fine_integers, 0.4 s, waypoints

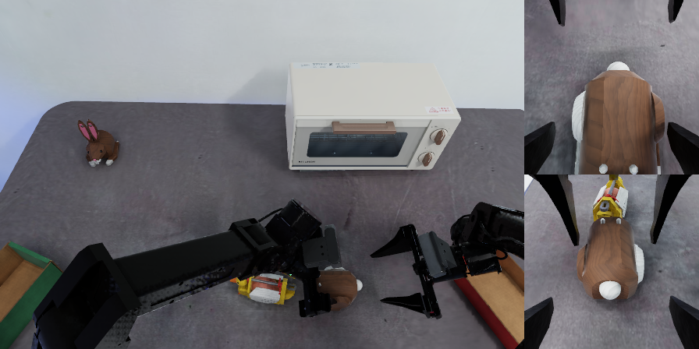R 274 -239 73, 1 87 -50, 100 -1 0, 87. L 278 -141 58, 1 -65 -76, -100 0 -2, 87. Camera 3 -5 739, 62 -1 -79, -1 -100 1
27415,-23922,7330,-15925,-15748,-9156,8694,27832,-14071,5770,18070,-18275,6898,8684

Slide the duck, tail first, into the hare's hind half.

27408,-23491,7059,-15922,-15745,-9159,8749,27506,-10655,7704,18278,-18826,6217,6204
